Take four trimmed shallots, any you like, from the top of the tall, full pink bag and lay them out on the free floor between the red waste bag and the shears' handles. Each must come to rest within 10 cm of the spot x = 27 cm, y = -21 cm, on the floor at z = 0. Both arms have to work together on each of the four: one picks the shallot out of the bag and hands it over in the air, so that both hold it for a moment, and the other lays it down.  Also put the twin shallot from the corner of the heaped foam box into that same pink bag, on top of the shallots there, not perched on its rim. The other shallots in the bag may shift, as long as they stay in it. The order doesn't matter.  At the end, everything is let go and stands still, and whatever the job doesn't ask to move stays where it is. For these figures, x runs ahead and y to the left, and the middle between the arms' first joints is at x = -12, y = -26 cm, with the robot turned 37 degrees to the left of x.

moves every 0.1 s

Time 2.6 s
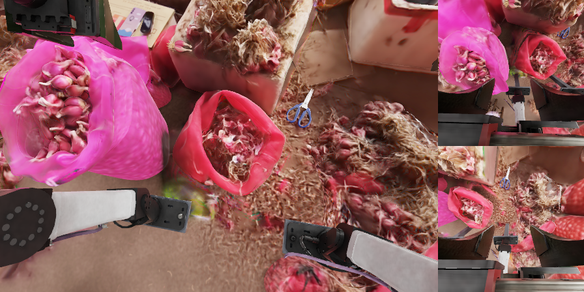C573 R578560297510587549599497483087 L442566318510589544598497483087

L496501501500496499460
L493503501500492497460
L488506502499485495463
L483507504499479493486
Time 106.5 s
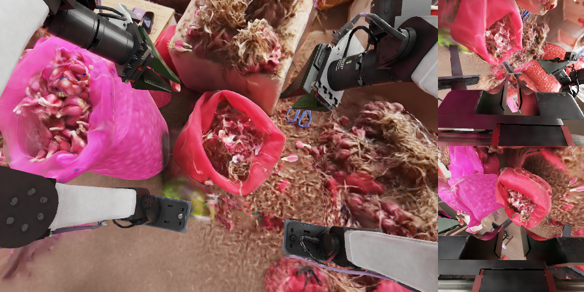C573 R529604311444577530573563474040 L472592310556582509571446545021

R463471492510496511500 L544499493481484487500
R463468495512496511500 L544500494481484486500
R464468494513497512500 L544502495479484486500
R464468495513497512500 L544505495478484486500
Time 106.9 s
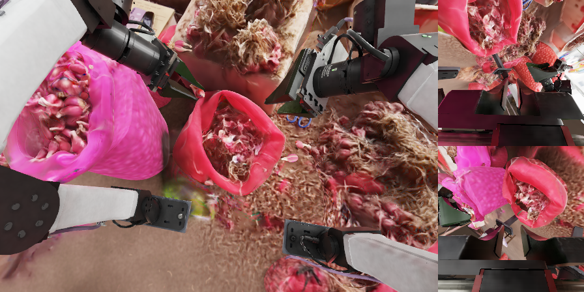C573 R520601306438572530569569479040 L484596307563578502560451563021

R465468496513497512500 L545505496477484486500
R466471499512497511500 L542507497476485487500
R469474500512497510500 L537506498477486488500
R477476502511498508500 L527501501483489490500
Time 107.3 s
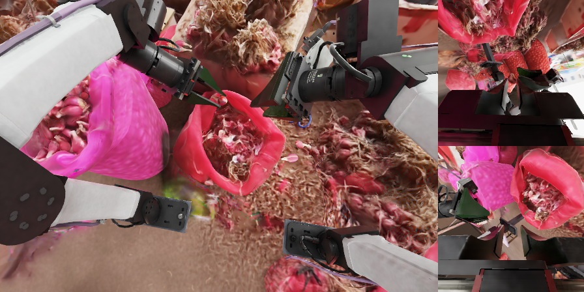C573 R512599304433567531566573483040 L495602305569572493547463580021

R480479504510499507500 L522500501485490491500
R482480506510499507500 L520499501486491491500
R483482505510499506500 L518502499486493492500
R486482505509499506500 L515500498488495493500
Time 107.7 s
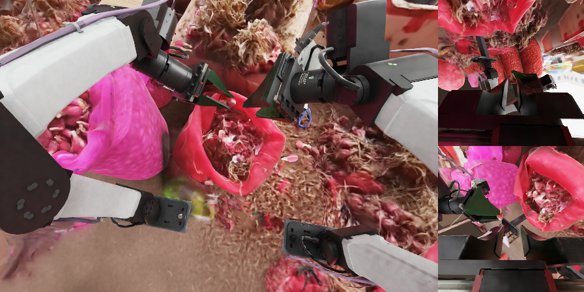C573 R509599304431565532564575484040 L499605305572568489539472588021

R488483506509499505500 L513498498490495493500
R488485507509499504500 L512496498491496493500
R488487507509499504500 L512497497491496494500
R489489507508499504500 L512497498492497494500
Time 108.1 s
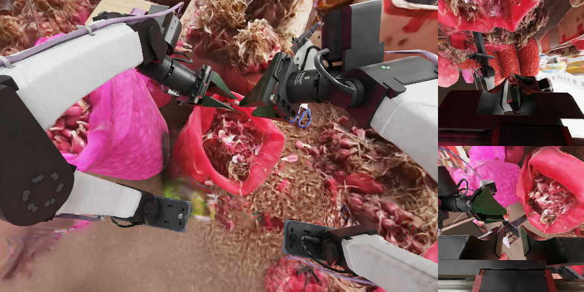C573 R507598304430564533563576485040 L501607304574566488535478591021

R490491508507500503500 L510495498494498495500
R489492509507500503500 L508493498495499495500
R490493508507499503500 L506492498496499495500
R492493507506499502500 L506492498497499495500
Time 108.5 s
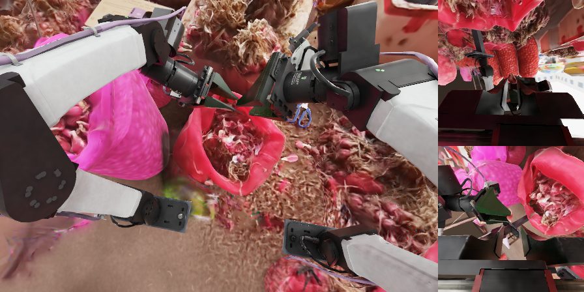C573 R505598305430563533562577487040 L502608304575565487534480592021

R493493507506500502500 L506491498498500496500
R494492506506500502500 L505492497498500496500
R494491506506500502500 L504493498498500496500
R494491506506499502500 L503494498498500497500
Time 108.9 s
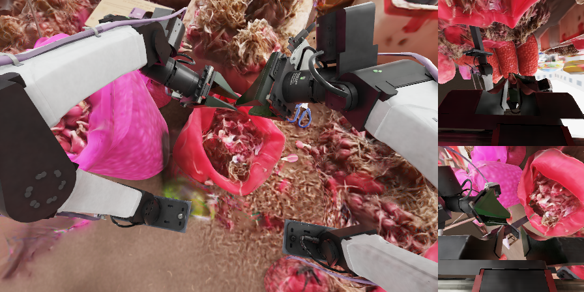C573 R505598305430562534562577487040 L503606304577563486533480592021

R495492505505499502500 L502496499
R496493504504500502500 L501498499
R498494503
R499496501
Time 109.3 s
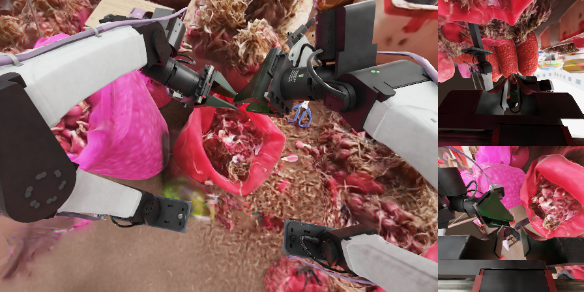C573 R504597307429560536561579490040 L503606304578561485533480592021

R500498499
R500498498
R500498498
R500498498
R500498499
R500498499
R500498499
R500498499
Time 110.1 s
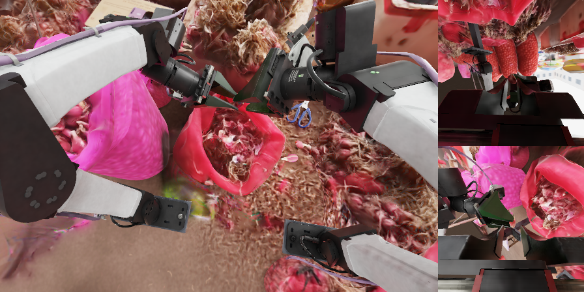C573 R504597307429560537561579490040 L503606304578561485533480592021

R500498499
hold
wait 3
R498502500
R496504501
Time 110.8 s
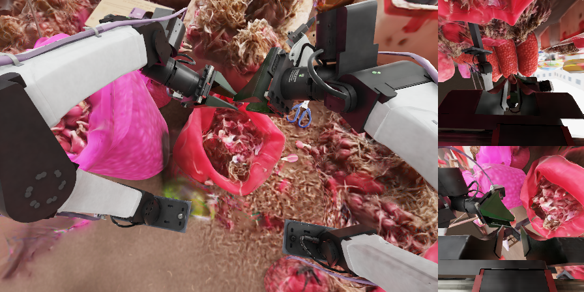C573 R504596307428559537561579491040 L503606304578561485533481592021

R494506502
R493508503
R493509505
R494511507
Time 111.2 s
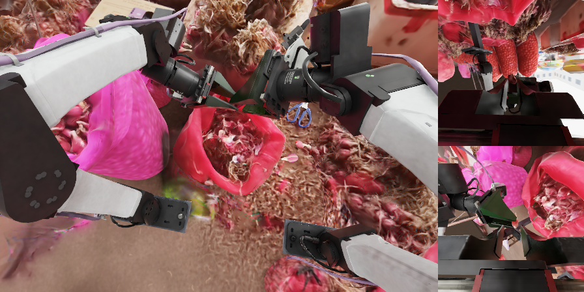C573 R501596306427559536560579492040 L503606304578561485533481593021

R494513509
R496513509
R498513509
R500513508498502498500
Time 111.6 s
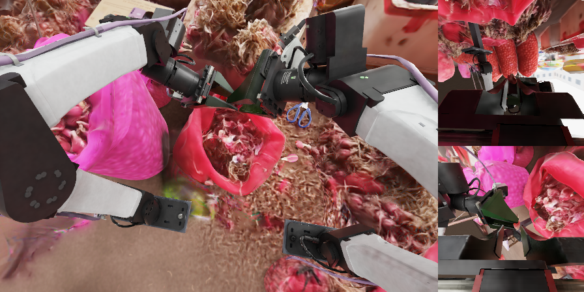C573 R500596306427558536560580493040 L503606304578561485533481593021

R500513507498502498500
R500513507499502498500
R500512507499502498488
R500511506499501498488
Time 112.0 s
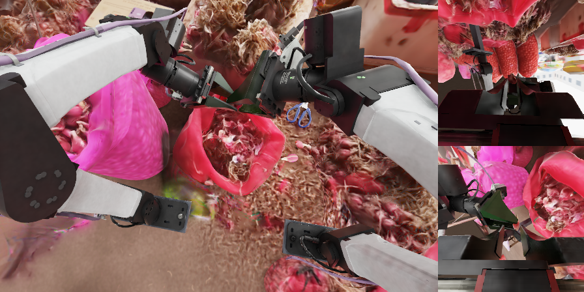C573 R500598307427558536559580490037 L503606304576563486533481592021

R500509505500501498491 L501497500
R501506504501500498494 L502496499
R501504503502500498495 L503494499499500497500
R501504503502500498495 L503494499499500497500
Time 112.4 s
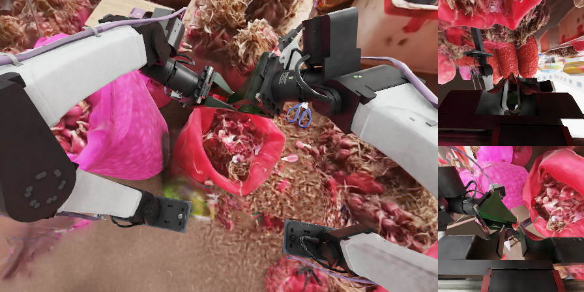C573 R500599307427559535559580489034 L502607304575564486533481592021

R501504503502500498486 L503494499499500497500
R501504503 L503494499499500497500
R501504503502499498488 L503494499499500497500
R500502502503498498492 L504494498498500497500
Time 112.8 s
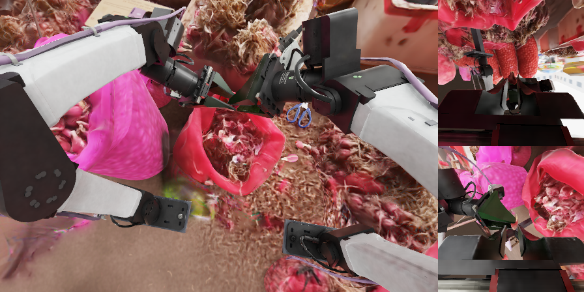C573 R500599307427559535559580487028 L502607304575564487533480592022

R500502502503498498493 L504494498498500497500
R500502502503498498493 L505494498499500497500
R500502502503498498486 L505494498499500497500
R500502502503498498490 L505494498498500497500
R500502502504498498487 L504494497498500497500
R499501502504497498492 L505493496498501496490
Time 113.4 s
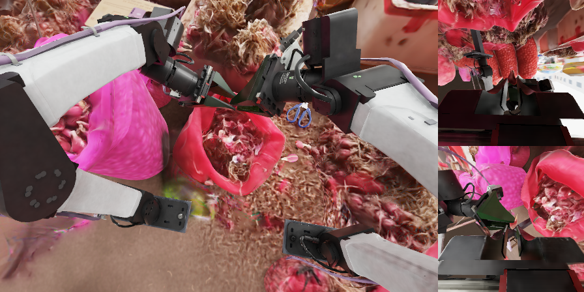C573 R501600308428560536559579486021 L502608305575565487533480592022

R499501502504497498493 L505493496498501496490
R499501502504497498493 L505492496498501496504
R499501502504498498490 L505493496498501496500
R499501502504498498490 L505493496498501496500
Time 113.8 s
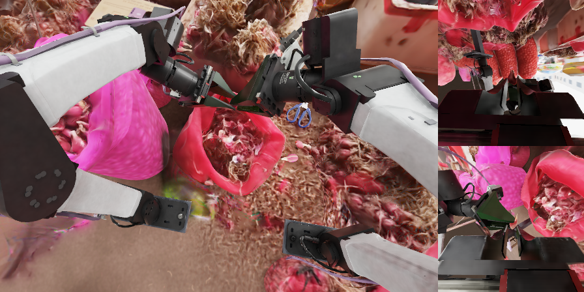C573 R501600308428560536559579486020 L502608305575565487533480592022

R499501502504497498490 L505493496498501496490
R498500502504497499484 L505492495498501496490
R498500501504497499486 L505492495498501495504
R498499501504497499489 L506492495498501495500
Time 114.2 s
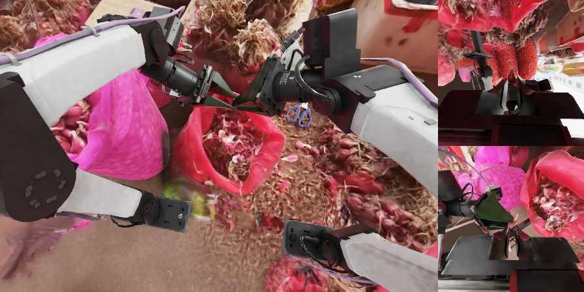C573 R501600308429560536560579486013 L501608305574566488533480592022

R498499501504497499489 L506492495498501495500
R498499501504497499489 L506492495498501495490
R498499501504497499490 L506492495498501495490
R498499501504497499490 L505492495498501495504
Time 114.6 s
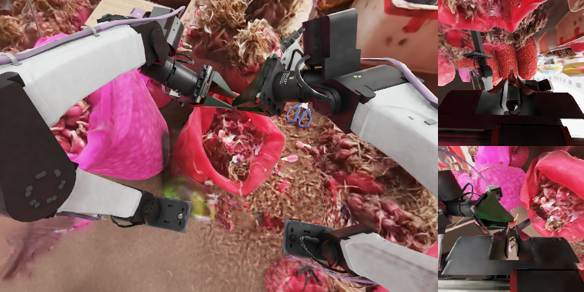C573 R501600308429560536560579486013 L501608305574566488533480592022

R498499501504497499490 L505492495498501495500
R498499501504497499490 L506492495498501495500
R498499501504497499490 L506492495498501495500
R498499501504497499490 L505492495498501495500
R498499501504497499490 L505492495498501495500
R498499501504497499490 L505492495498501495500
R498499501504497499514 L506492495498501495500
R499498501504497499508 L506492495498501495500
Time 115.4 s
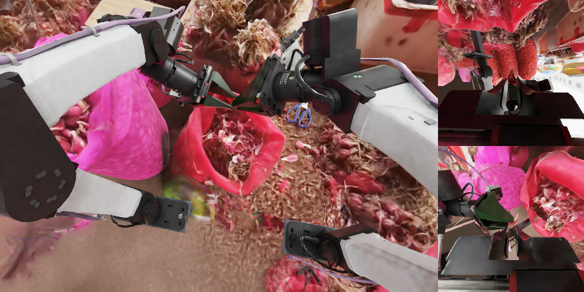C573 R501600308429560536560579487018 L502607305575564487533480592022

R501497500504497499520 L506492495498501495490
R502495498502498500512 L501497498499500499504
R503492498502498500509 L501498498
R503488497502498501500 L500498498
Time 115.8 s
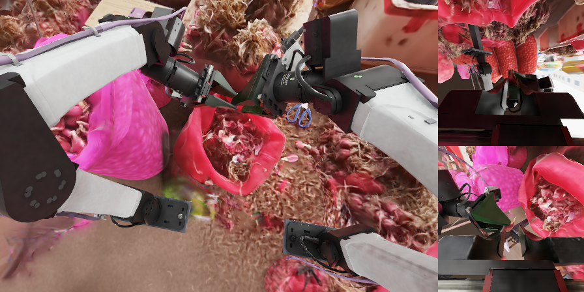C573 R502601308430561536562578488033 L503606304577562486532481593022

R504486497502498502500 L500498498
R506485496502498502500 L500499498
R504486495502498501500 L500499498
R504486496502498501500
R503487496502498501500
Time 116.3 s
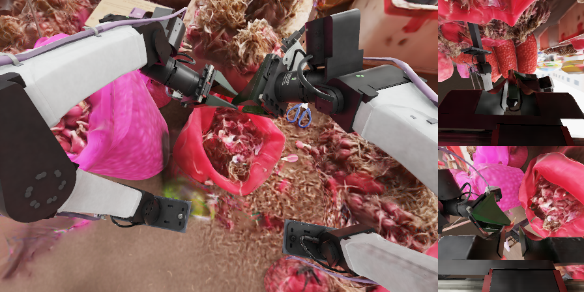C573 R502601308429561536561578488033 L503606304577562486532482593022

R503487496502498501500
R503487496
R503487497
R502487497
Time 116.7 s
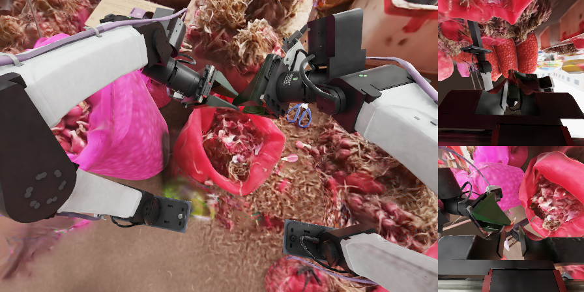C573 R503600307429561535561578489033 L504605303578560485532482593022

R501489499 L497502502502500501490
R500490500 L497503503503500502490
R500492500 L496505503503500503504
R499493501 L496506503503500503500
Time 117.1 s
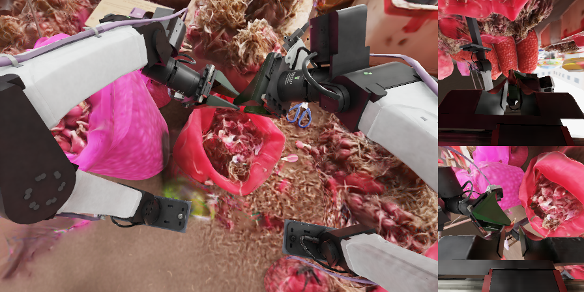C573 R503599307429561535562578490033 L504604303579559484532481593022

R499494501 L496506503503500503500
R499497500 L496507504502499504500
L497506504501499504500
R500503499 L498505503500499503500
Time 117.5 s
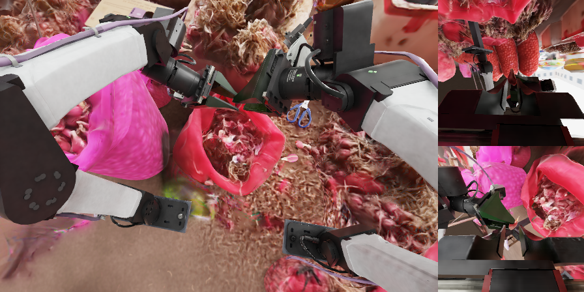C573 R503597307428559536561579491033 L504605303578561485534480592022

R500503499 L499503502
R500503500 L499501502
R500503500
R500503500
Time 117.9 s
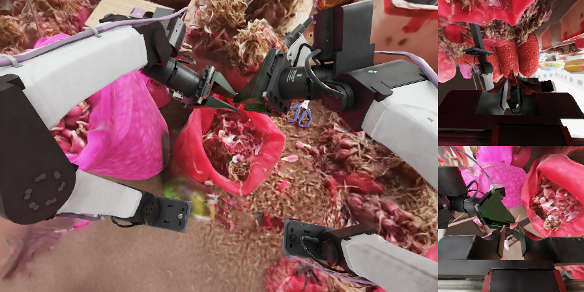C573 R503597307428559536561579491033 L503605303577562485534480592022

R500503500
R500503500
R500503499
R500503500
R500503500
R500503500
R500503500
R500502500
R499503500
R498504501
R497505501
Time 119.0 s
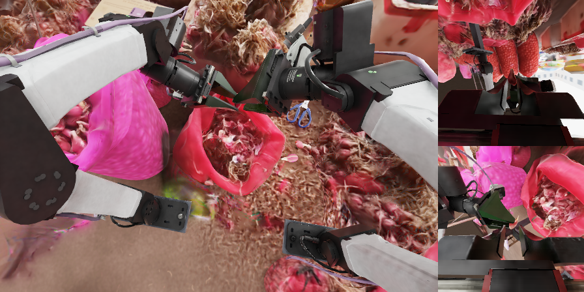C573 R503597307428559536560579491033 L503605303577562485534480592022

R496506503
R496506504
R495507505
R494509504
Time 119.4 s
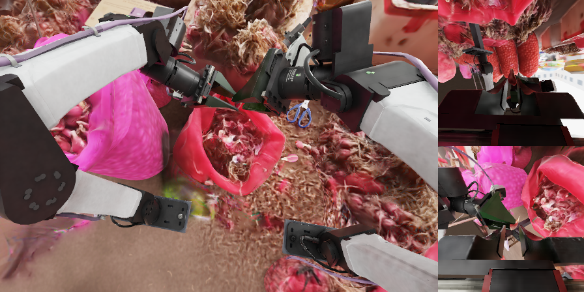C573 R502597307427558536560580491033 L503605303577562485534480592022

R495509504
R496508503
R498508503
R498508503
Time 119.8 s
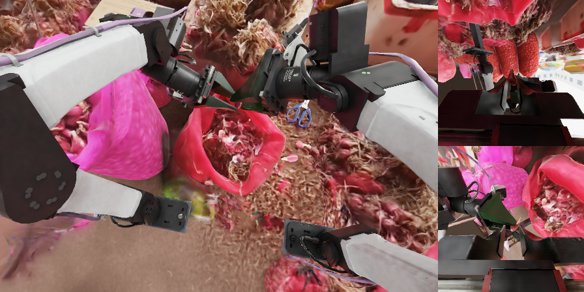C573 R501597308427558536560580492033 L503605303577562485534481592022

R499508503
R499508502
R499506502
R499504501
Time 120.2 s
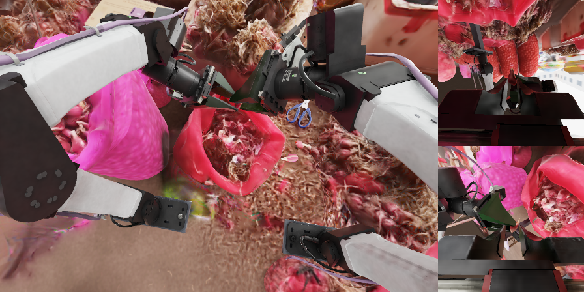C573 R501598308427559536560579491033 L503606303576563485534481592022

R500503501
R500503501 L501498500
R500502501 L501498500
R500502501 L501498500
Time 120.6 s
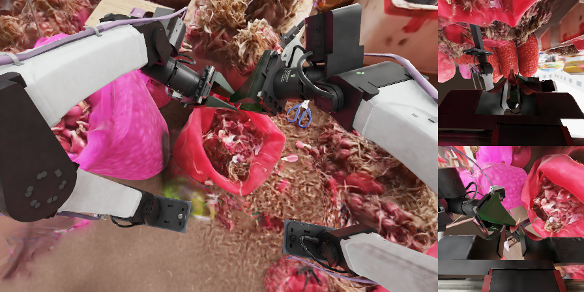C573 R501598308427559536560579491033 L503606304576563485534481592022

L501498500
L501498500
L501498500
L501498500
L501498500
L501498500
L501498500
R500500500 L501498500
L501498500
L501498500
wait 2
R500501499
hold
R500502498
R500502497
R501502497
R501502497
R501502497
R501502497
R501502497
R501502498
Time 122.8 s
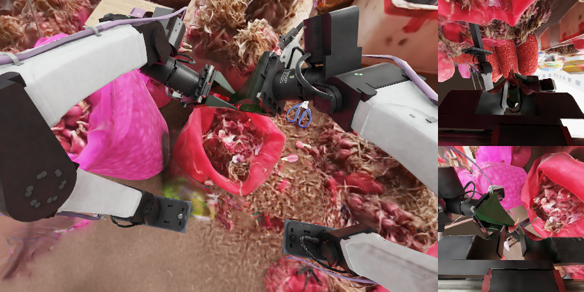C573 R501599308428559535560579490034 L503606304577562485533481593022

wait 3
R501498499
R502498499
R502498499501500500492
R502497499501500500492
R503498498501500500489
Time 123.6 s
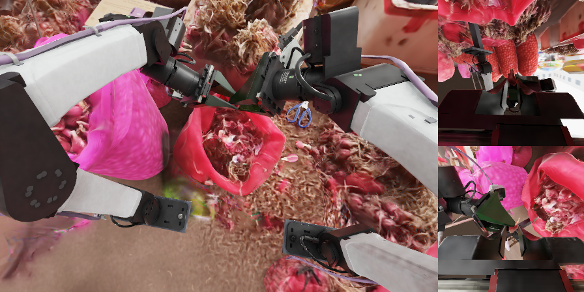C573 R500599308427559535560580491028 L503606304577562485533481593022

R504499498500500500493
R504499498500500499488
R503499497500500499488
R503499497500500500490 L499500500501500500490
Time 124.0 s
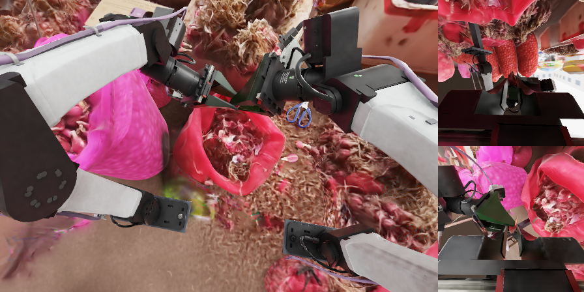C573 R500599308427559536560580492023 L503606304577562485533481593022

R502499497500500500493 L499500500
R502499498499500500494
R501499498499500500494 L498500501501499500504
R501499499500500500489 L498500501
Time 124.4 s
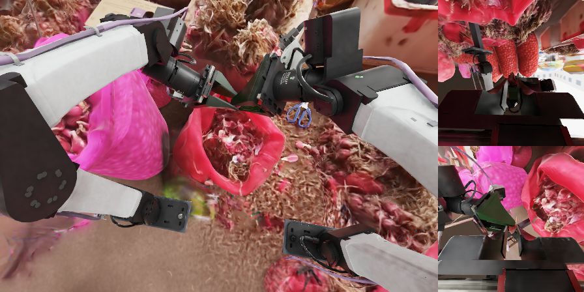C573 R501599307427559536560580491022 L503606304577562485533481592022

R501499499 L499500500501500500490
hold
R501500499499500500491
R501501499499500500492
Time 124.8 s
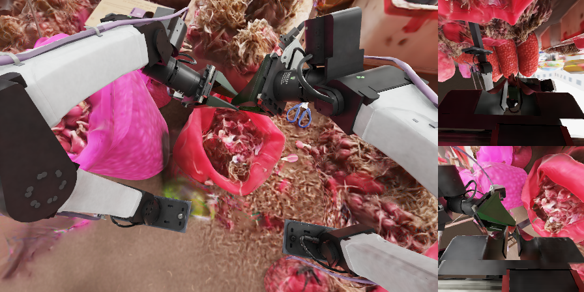C573 R501598307427558536560580492018 L504605303577562485533481592022

R501500500499500500493 L499501500500500500504
R501500500500500500483
L499501500500500500490
R501501500499500500485
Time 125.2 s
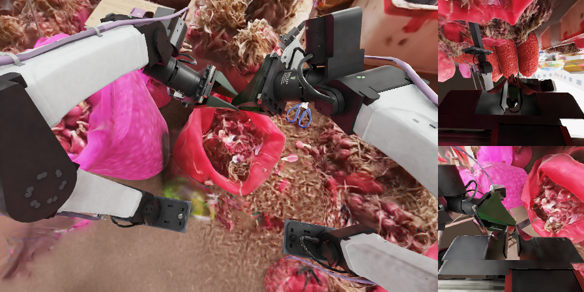C573 R501598307427558536560580492017 L504605303577562485534481592022

R501501500499500500485
R501501501500500500485
R501501501
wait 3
L499501500500500500516
L499501500500500500516
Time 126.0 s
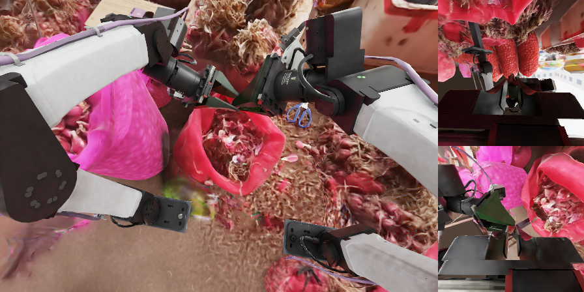C573 R501599307427559536560579492016 L504605303577561485534481592024

L499501500500500501513
R494495502502499501490 L499503500
R492493503503498502490 L500504500
R493493503503498502490 L500504500
R499489500503499502490 L496501501500499504500
R505484498503499502490 L492498502501498505500
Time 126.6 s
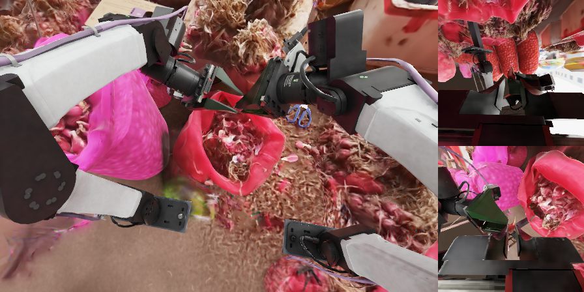C573 R503601306429561535562578488016 L504604303578560485534479592037

R516481496 L487496505502497508500
R525477493502499500490 L483493508503496509500
R533479497501500499490 L480493513505496511518
R534482501500499497490 L478493517506497512518
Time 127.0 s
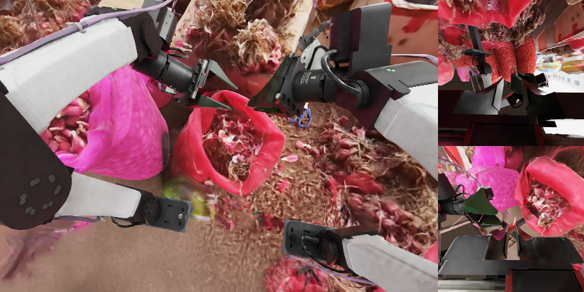C573 R511598307432563537563576486016 L499603307575565490531478592049

R535490505499499496490 L478498521506497514512
R536498508497499494490 L478502523505497514500
R537507510494500493490 L479508525504497514500
R537512510492500493490 L479514527503497515500
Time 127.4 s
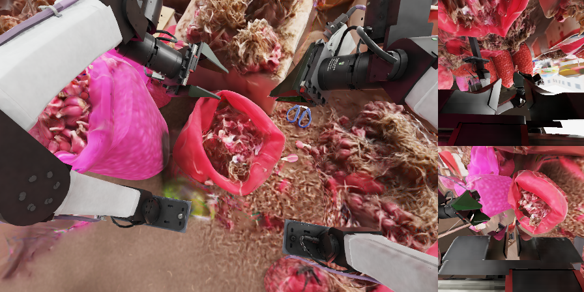C573 R524598312437568538567572483016 L494600314570572499530472591055

R538512510493501493490 L479518529502496515500
R539511511493501492490 L479519530502496515500
R539513511494502491490 L478518530502496515500
R538516511493502490490 L478517531503496515500
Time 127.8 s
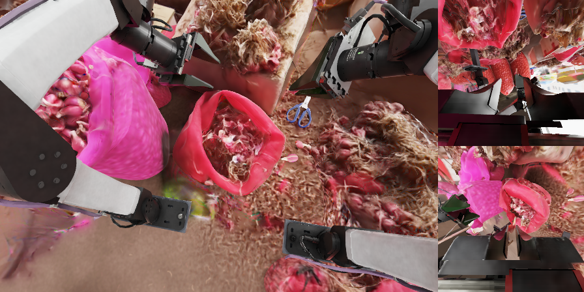C573 R534602317443573537572567478016 L489603322563578505529471591055

R534523508493503490490 L478518531503496515500
R532528508492503490490 L478518531503496515500
R529534507492504489490 L477518533503496514500
R528537508493505489490 L477518534503496514500
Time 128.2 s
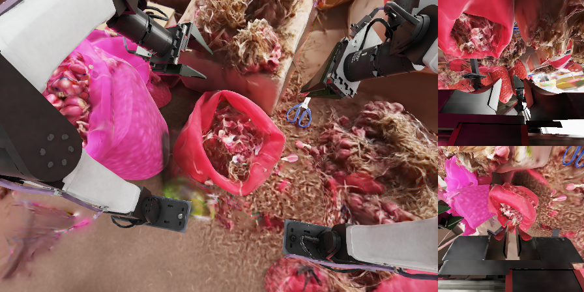C573 R544612320453582533577556471016 L483605331554583512528469591055

R527538509494505488490 L477518534503496514500
R528539511495506488490 L477518534504496515500
R529541512496506488490 L477518534504496515500
R530543512495506488490 L476518535505496515500
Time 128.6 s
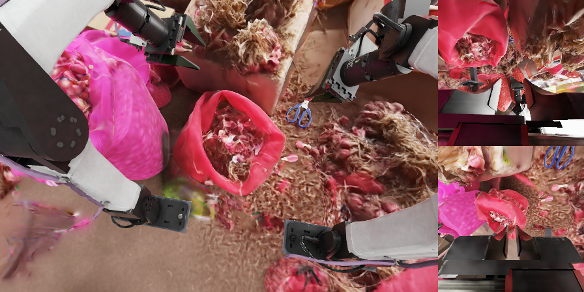C573 R550622323462587530581547465016 L479607339546587516528468590055

R530544511495506488490 L476518537505495515500
R529545511495506487490 L475519538505495515500
R526545510496506487490 L475518538506495515500
R524545509496507487490 L475518539506495515500
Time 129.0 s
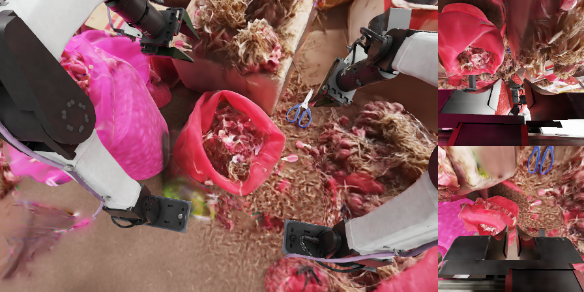C573 R557636326475593527584535459016 L473610348536591521528467590055

R518547506496507488490 L475518540507495515500
R513550502495508488490 L475517542507495515500
R509552500495508489490 L474517542507495515500
R505552500495508488490 L473517542508495515500
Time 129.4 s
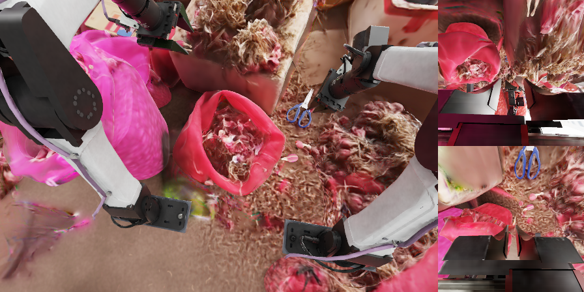C573 R561650327486596524586524454016 L468612356527592527528466590055

R504552501496508488490 L473517542508495515500
R505552501496509488490 L473517542508495516500
R506552500497509488490 L474519543508495515500
R506552499497510488490 L474521541507495514500
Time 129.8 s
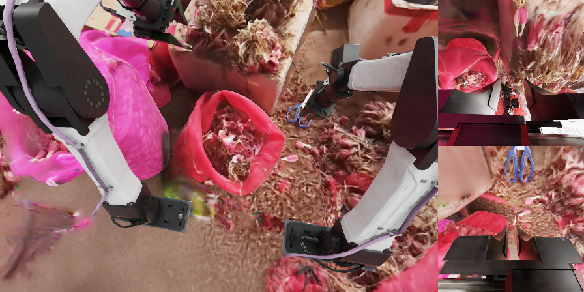C573 R561665327497598521585513450016 L463614365517593533529463588055

R505551498496509488490 L474525538506496512500
R505551498496509488490 L474527537505496511500
R506550499497508490490 L476530535505497509500
R507548504499508491490 L478532534504497508500
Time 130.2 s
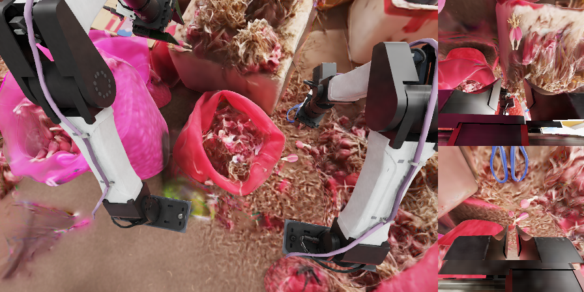C573 R561679324506599515584503446016 L459619371512593535529463588055

R507545509502506493490 L479534532504498507500
R506542510503505494490 L481532531504498507500
R505531508502504496490 L483527527504498506500
R504527507502503497490 L485522525504498506500
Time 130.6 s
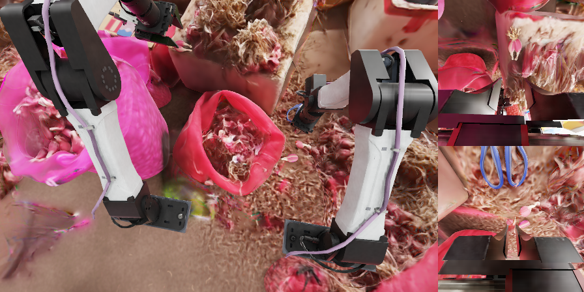C573 R562693325510598515582500443016 L455628376511593535529464588055

R503523507502503497490 L486519523504498506500
R503523506502503497490 L486518522504498506500
R503523502500503497490 L486519519503498506500
R502518500500503498490 L487518517502498506500
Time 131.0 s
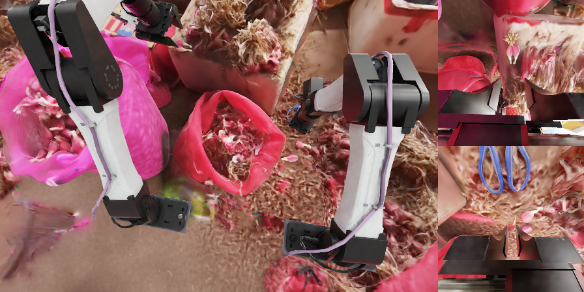C573 R562699326511598517582500443016 L454630379511593536529463588055

R502515501500503498490 L487517517502498505500
R502514501500503498490 L487517517502498505500
R502515500499502498490 L487518516502498505500
R502516498499502498490 L488518515502498505500
